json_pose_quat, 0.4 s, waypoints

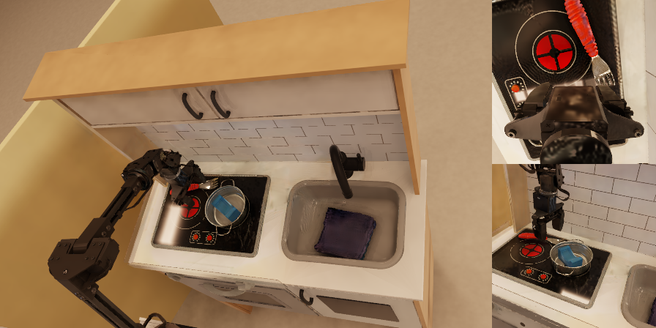R 337 40 131, 1 1 -100, 98 -20 1, 51. Camera 6 -499 914, 41 43 -80, 21 -90 -38
{"arm": {"position": [0.337, 0.040, 0.131], "rotation": [0.001, -0.774, -0.633, -0.005], "gripper": 0.051}}

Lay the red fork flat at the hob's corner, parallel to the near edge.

{"arm": {"position": [0.359, 0.109, 0.120], "rotation": [0.002, -0.638, -0.770, -0.002], "gripper": 0.052}}
